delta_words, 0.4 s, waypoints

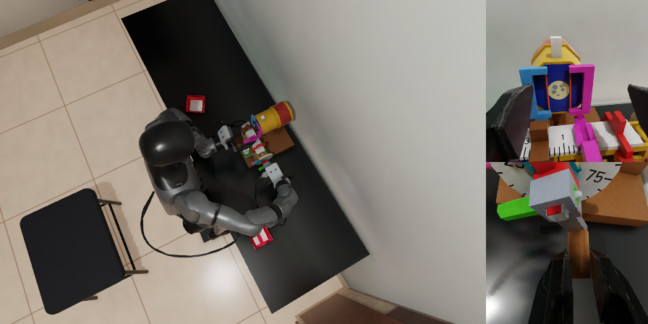R 125 1189 307, -16 68 72, 86 -26 44, 16. L 20 1069 422, 93 -6 36, 36 0 -93, 79. Camera 1257, 0 96 28, 100 0 0

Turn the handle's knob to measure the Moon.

R down 1 near 1 tipaway 0 open 17 L right 0 tipaway 0 open 1
